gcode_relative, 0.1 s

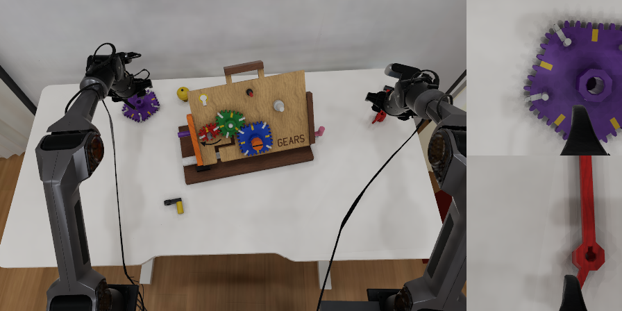R 513 -389 82, 38 -15 -91, -39 -92 -1, 42. L 574 353 84, 30 9 -95, 24 -97 -2, 43. Camera 14 -10 873, 41 6 -91, 2 -100 -6

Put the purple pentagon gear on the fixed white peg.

T1 G91 G1 X0.0 Y0.0 Z0.0 A0.0 B0.0 C0.0 S41.8
T2 G91 G1 X-0.3 Y0.2 Z-0.4 A0.0 B0.0 C0.0 S43.7
